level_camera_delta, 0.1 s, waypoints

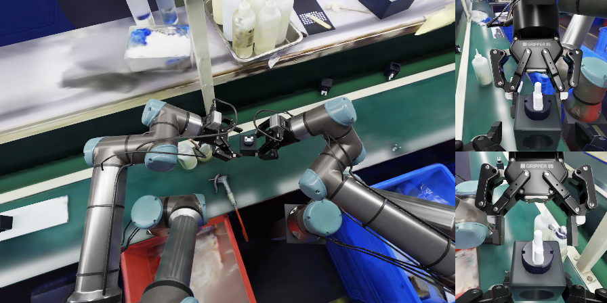R 72 703 321, -69 72 2, 3 0 100, 59. L 33 685 322, 80 60 -3, -4 0 -100, 88. Camera 1018, -2 92 39, 100 2 0

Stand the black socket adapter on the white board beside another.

R500499500500500500459 L508505499500498500496
